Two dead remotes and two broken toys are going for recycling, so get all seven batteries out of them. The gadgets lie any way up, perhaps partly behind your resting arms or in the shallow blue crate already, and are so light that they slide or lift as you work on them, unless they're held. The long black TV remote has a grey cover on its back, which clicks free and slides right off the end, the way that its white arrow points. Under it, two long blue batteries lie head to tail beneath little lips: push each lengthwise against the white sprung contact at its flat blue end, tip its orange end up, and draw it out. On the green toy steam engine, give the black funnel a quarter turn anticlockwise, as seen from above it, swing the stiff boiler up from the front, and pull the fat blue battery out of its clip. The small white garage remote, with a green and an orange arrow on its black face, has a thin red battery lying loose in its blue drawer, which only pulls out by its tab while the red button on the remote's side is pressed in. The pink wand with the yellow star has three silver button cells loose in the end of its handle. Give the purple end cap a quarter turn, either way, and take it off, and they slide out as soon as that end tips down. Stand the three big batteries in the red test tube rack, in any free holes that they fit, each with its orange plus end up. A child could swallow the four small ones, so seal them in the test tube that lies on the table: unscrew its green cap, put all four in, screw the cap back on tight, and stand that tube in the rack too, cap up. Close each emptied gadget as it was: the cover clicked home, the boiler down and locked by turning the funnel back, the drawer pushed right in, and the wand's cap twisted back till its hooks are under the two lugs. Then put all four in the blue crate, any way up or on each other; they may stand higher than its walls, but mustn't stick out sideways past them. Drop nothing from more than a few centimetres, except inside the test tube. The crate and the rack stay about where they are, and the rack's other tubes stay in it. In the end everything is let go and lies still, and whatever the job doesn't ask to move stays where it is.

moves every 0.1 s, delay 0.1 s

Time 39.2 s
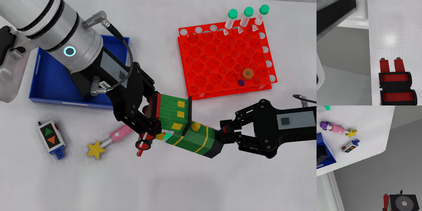C574 R525649282404527496494464407016e595580263 L501641286558575468506536593048e460567263

R499500500500500500485
R499500500500501502490 L500501500500499497490
R499501500500501503490 L500501500500498495490
R498502499500502506490 L500502499499496490490
R498504499501503508490 L500503500499495485490
R497505498500504510490 L500504499498493482490
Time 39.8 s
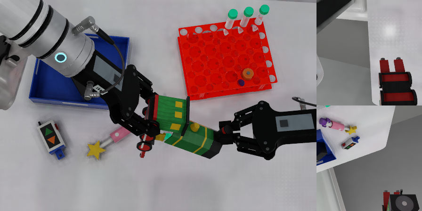C574 R524651281402521498494465407016e596585263 L501643286568567470507535593048e456568264

R497505498500503511490 L500504499497492482490
R496504498500503511490 L500504499497492482490
R496504498501504511490 L501504499497493481490
R496504497501504511490 L501504498497493481490
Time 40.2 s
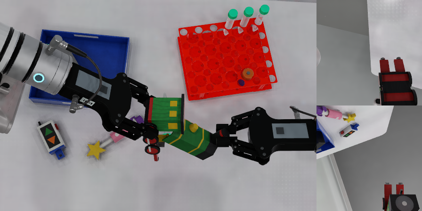C574 R523653281400507503494465407016e599596263 L501645286585546476507535593048e446575267

R495504496501503511490 L502505497497492481490
R495504496501503510490 L502505497496492481490
R495504496501503511490 L502504497496493481490
R494504497501504511490 L503504498496493482490
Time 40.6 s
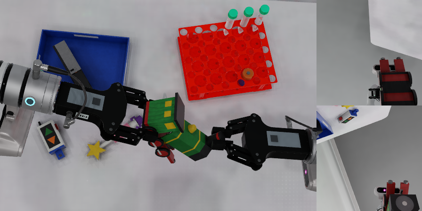C574 R522654280401493508495466406016e600609262 L501647285596521484508536593048e437588269

R494505496501504511490 L503505497496493483490
R495505496501504510490 L502503498498496490490
R495506496501503509490 L501502498499499497490
R496505497501503509490
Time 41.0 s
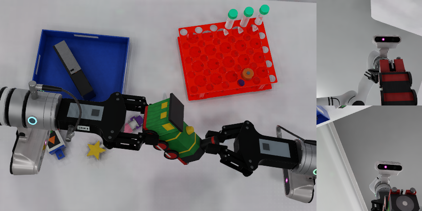C574 R520657279403479513495466406016e598621258 L502648284599506489508538592048e433598269

R496506497500504508490
R496505497500503507490
R497504497501503506490
R498503498501502504490
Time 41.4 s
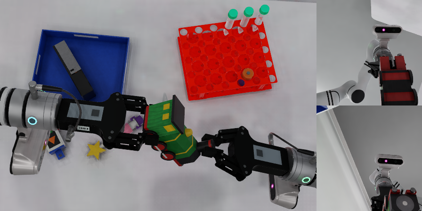C574 R519658278406470517494466406016e597630255 L502648284599506489508538592048e433598269

R498501499
hold
hold
hold
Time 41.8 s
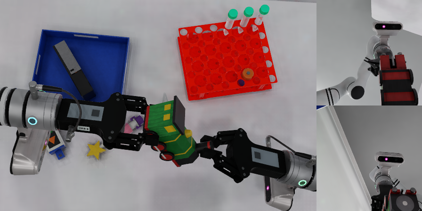C574 R519659278407468517494466406016e596632254 L502648284599506489508538592048e433597269

R499500500499500500490 L501499499501498500490
R499501500497500500490 L501499498503497500490
R499501501494501500490 L500498495508495502490
R499501501492501500490 L500498492512493503490
R499501500490501501490 L501496489513491503490
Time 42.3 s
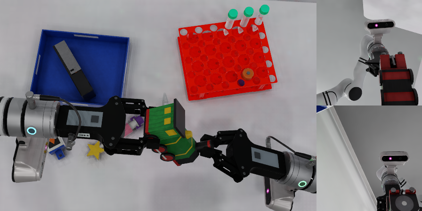C574 R519659279407470521492460409016e597631254 L502647282600508497500527596048e432592268

R498501500489501501490 L501497488514490503490
R498500500489500500490 L501497488514490503490
R498500501489500499490 L501497488514490503490
R499499500489500499490 L502498488513490503490
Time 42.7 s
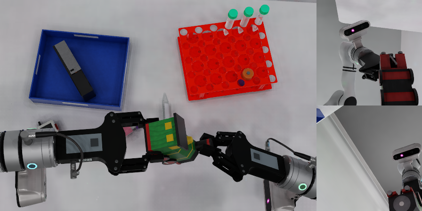C574 R519660280408473528490446417016e598628255 L502646277598511514486504599048e429586266

R499500499489499498490 L502499487513490503490
R499500499490499498490 L502500487514489503490
R499499499490500497490 L503501487513489502490
R499500499489500497490 L503502488513490502490
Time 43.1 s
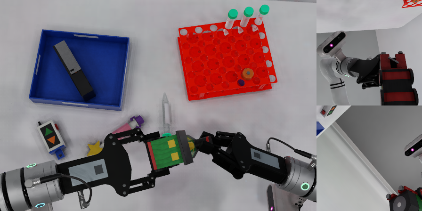C574 R518660281407481532488434426016e600622257 L504646272595511531472481594048e424589265

R499500500489500497490 L503502488513490502490
R498500499490500496490 L504503488513489502490
R499500499490500496490 L504504489512489501490
R499500499490500496490 L504504490511490500490
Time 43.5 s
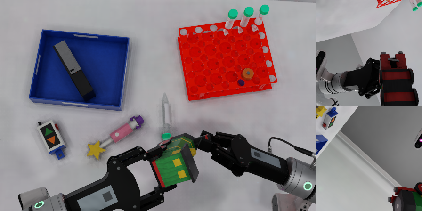C574 R518660281407490535484424437016e601615259 L505648268589506546461460582048e419603262

R499499499491500496490 L504504490511491500490
R499499499494500496490 L503503493507493500490
R500500499496500498490 L502502495504496500490
R501499499499500498490 L501501498503498500490
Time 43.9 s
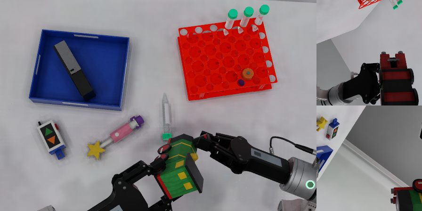C574 R518660281407498537480420444016e601609261 L507649265584501555453450573048e416618258

R502498499501501497490
R504495498503504494490 L500500500500500500490
R505493498504505493490
R504495498503503495490
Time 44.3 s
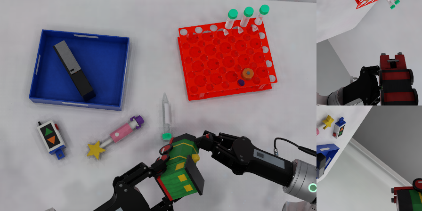C574 R519658281409503541471424442016e603605261 L507649265583500555453450572048e416620257

R503495498503502496490 L499500500
R504494497504503495490 L499500500499501500490
R505494497504504494490
R503496498502502496490
